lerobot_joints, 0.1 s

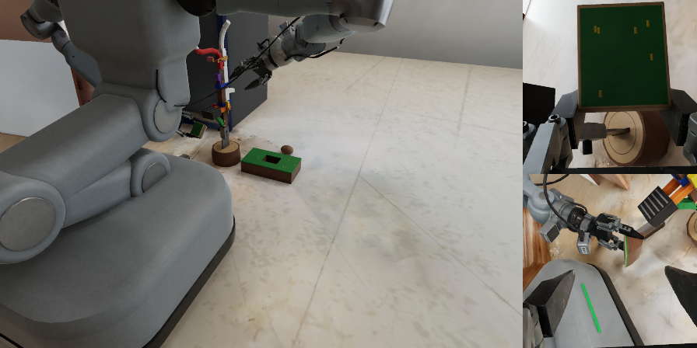R joints -41 4 -13 117 76 -41 -48, 273 -144 423, -10 80 -59, 68 -38 -63, 78. L joints 23 -27 81 -112 22 5 -19, 255 24 213, 39 -78 -48, -63 15 -76, 53. Camera -670 -640 755, 76 33 -56, 40 -92 0
{"right_j1.pos": -40.7, "right_j2.pos": 4.3, "right_j3.pos": -13.4, "right_j4.pos": 117.0, "right_j5.pos": 75.5, "right_j6.pos": -41.3, "right_j7.pos": -48.5, "right_grip.pos": 76, "left_j1.pos": 22.6, "left_j2.pos": -27.4, "left_j3.pos": 81.5, "left_j4.pos": -111.7, "left_j5.pos": 21.9, "left_j6.pos": 4.6, "left_j7.pos": -19.1, "left_grip.pos": 52}

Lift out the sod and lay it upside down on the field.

{"right_j1.pos": -42.0, "right_j2.pos": 1.0, "right_j3.pos": -15.2, "right_j4.pos": 114.0, "right_j5.pos": 78.6, "right_j6.pos": -41.4, "right_j7.pos": -50.4, "right_grip.pos": 77, "left_j1.pos": 24.6, "left_j2.pos": -31.0, "left_j3.pos": 82.0, "left_j4.pos": -107.6, "left_j5.pos": 25.8, "left_j6.pos": 3.4, "left_j7.pos": -24.2, "left_grip.pos": 11}
